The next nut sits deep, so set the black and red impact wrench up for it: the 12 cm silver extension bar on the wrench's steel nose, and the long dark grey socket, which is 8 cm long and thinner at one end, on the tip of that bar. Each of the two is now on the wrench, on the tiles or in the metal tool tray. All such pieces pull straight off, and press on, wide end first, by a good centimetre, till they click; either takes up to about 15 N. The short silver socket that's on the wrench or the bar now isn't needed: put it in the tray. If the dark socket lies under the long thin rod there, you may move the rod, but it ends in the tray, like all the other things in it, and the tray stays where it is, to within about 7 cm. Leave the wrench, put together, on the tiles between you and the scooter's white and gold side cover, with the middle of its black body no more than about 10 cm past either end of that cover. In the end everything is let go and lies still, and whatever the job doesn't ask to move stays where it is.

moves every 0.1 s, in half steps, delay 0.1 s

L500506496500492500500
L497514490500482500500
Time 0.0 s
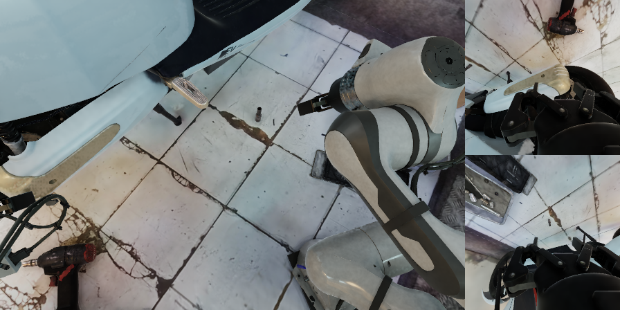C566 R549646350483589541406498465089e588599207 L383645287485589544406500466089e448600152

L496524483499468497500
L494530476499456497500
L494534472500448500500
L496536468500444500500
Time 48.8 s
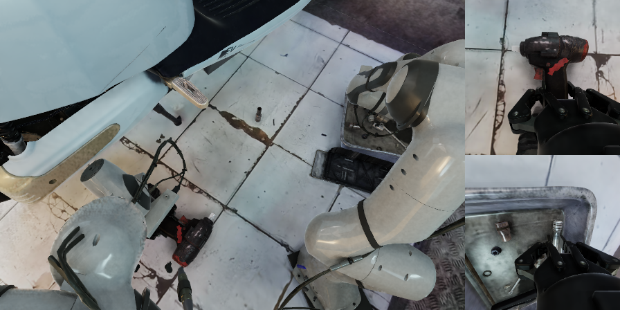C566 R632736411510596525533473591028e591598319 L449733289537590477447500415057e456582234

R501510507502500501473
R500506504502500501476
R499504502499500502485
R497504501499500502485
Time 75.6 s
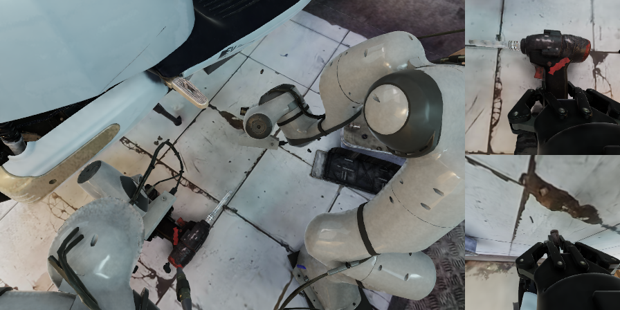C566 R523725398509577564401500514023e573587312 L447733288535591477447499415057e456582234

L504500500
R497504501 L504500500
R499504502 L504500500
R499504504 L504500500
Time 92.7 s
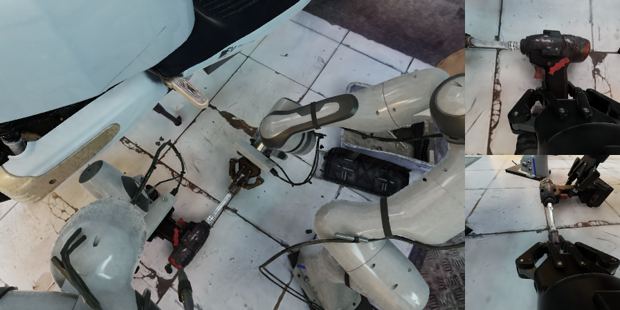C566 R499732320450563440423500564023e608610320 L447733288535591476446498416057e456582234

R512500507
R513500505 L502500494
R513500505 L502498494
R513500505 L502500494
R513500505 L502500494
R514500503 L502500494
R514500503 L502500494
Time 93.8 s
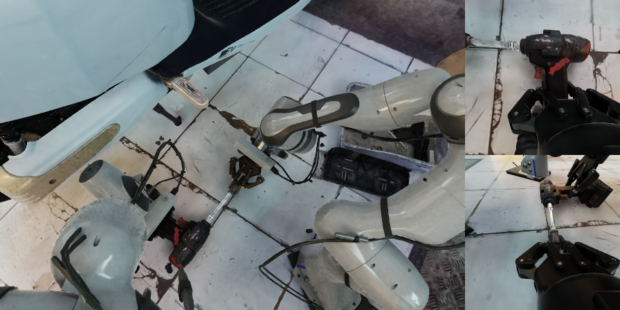C566 R499731321450562439423500563023e608610320 L447733288535591476446499416057e456582234

R507504503 L496500494
R506504502 L495500496
R506504502 L495500496
R506504502 L495500496
R506504502 L495500496
R506504502 L495500496
R506504502 L495500496
R506504502 L495500496
R506504502 L495500496
R506504502 L495500496
R502502501501498498531 L495500496500500500532
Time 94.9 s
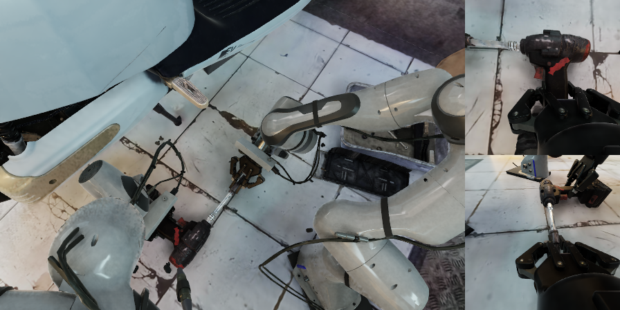C566 R499731321450562439423500564023e609610319 L448733288536590476447499415057e456582234

R501500498500500500531 L495500496500500500532
R501500498500500500530 L495500496500500500532
R497500497500500500521 L501502492500504500524
R502488505500498500511 L507484488499506502515
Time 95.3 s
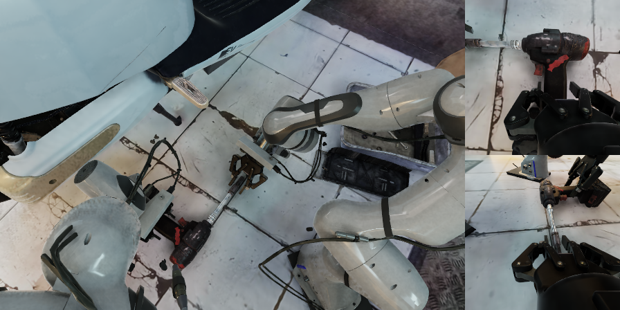C566 R501731321450561439423500564047e610610319 L446732289537590478449500414079e455581234

R508476518 L507464488499508504505
R521454534505498498500 L509430493500504504500
R531440547508498497500 L517406496500500504500
R528422537517500485500 L521392496503500510500e576510365
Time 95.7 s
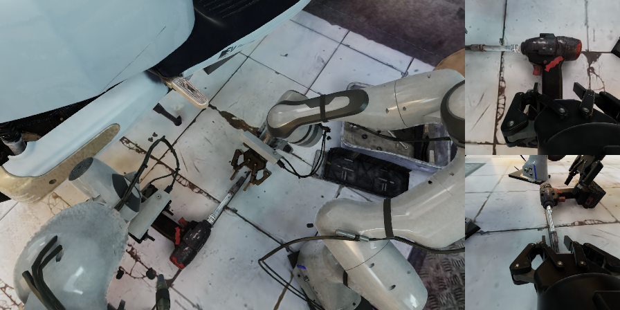C566 R503726325449560439423500564054e612608315 L445726288536590477446501416089e452579228

R521412523527500476500e452380405 L519382497506500517500e615534348
R509410504532500468500e429362387 L510392502509502525500
R507418488535498460500 L500400504511504530500
R509454478528500462500 L497430503510502528500
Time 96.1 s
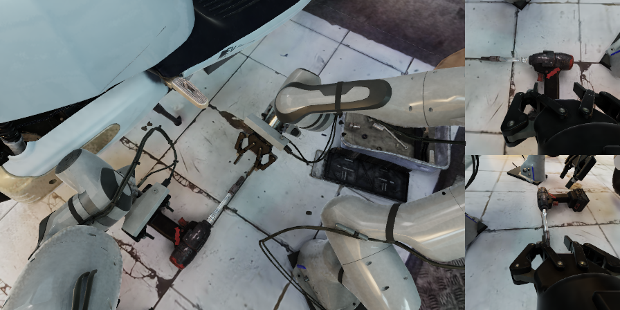C566 R505710332451569446423494564054e613598303 L448711288538590478447502415089e457578214

R511484478519502469500 L495456502508502523500
R508502486512504477500 L497476501506500517500
R501500492508504486500 L498488499504500512500
R495494496508504490500 L501492498501498509500
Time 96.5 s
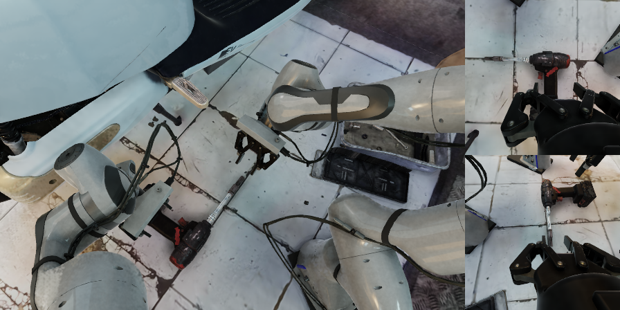C566 R508704330462580454421499562054e606587292 L448705288531593481446501416089e466583205

R491494496507504492500 L503492499501498507500
R490498498505504493500 L503494499501498507500
R490504498504504495500 L503494499501500507500
R490506498502504494500
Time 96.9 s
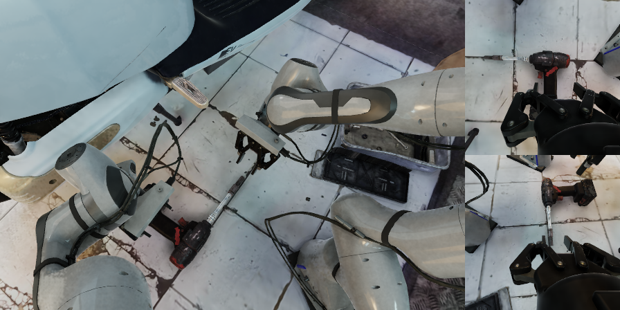C566 R508702330464582455422499562054e606586289 L448704288529594481446500416089e467584203

R490506498502504494500
R489506500
R489506500
R490506503
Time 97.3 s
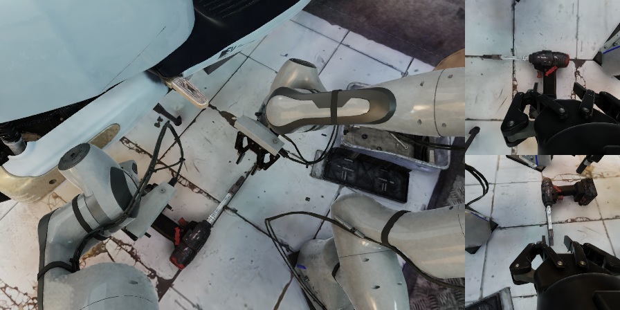C566 R508702329465582455422501563054e605585289 L448704288526595482446499416089e469585201

R492506503
R492504503 L503502503
R493502501 L503502503
R495500502 L503502503
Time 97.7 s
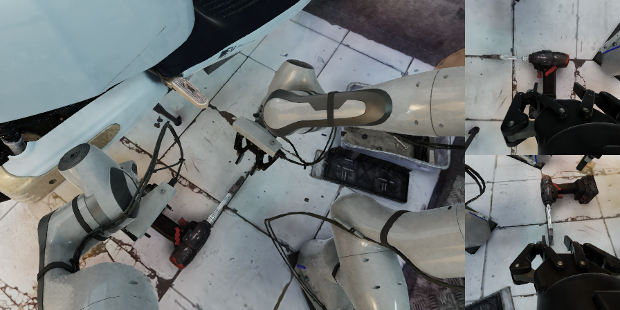C566 R507703329466583457423501563054e604584289 L448704288526595482446499416089e469585201

L503502503
L503502503
L503502503
L501502503
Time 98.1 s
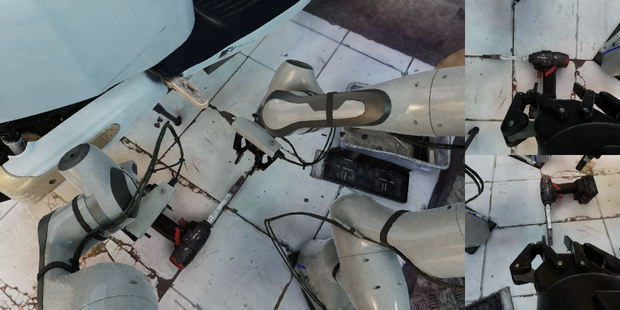C566 R507703329466584457423501563054e603584289 L448704288526595481446498416089e469585201

L500500504
L500500504
L500500504
L500500504
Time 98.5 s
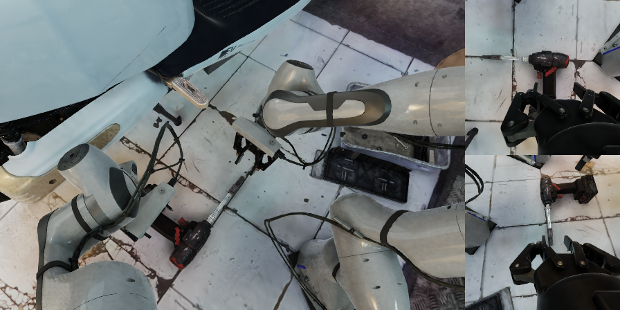C566 R507703329465583457423501564054e603584289 L448704288527594481447498415089e468585202

L500500504
hold
hold
hold
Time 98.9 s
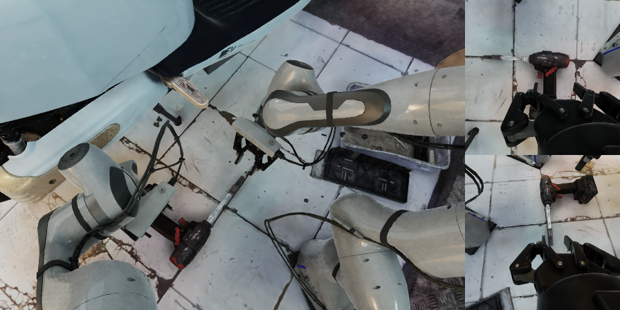C566 R507703329465583457423501564054e603584289 L448704288527594481446499416089e468584202

hold
hold
hold
hold
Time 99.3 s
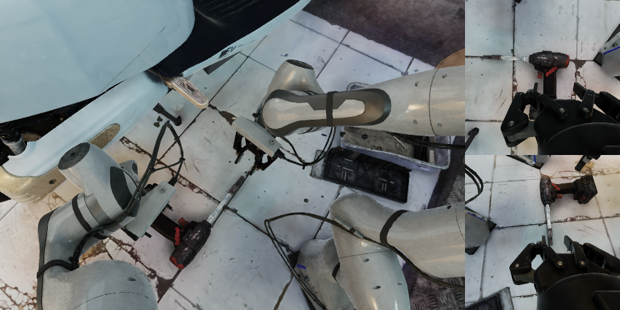C566 R507703330465583457423501564054e603584289 L448704288527594481446499416089e468585202

hold
hold
hold
hold
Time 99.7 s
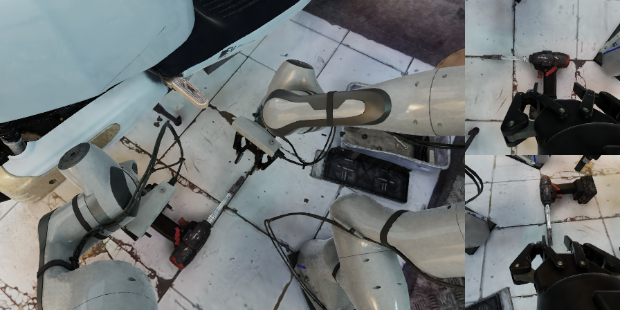C566 R507703330465583457423501564054e604585289 L448704288527594481446499416089e468585202

done
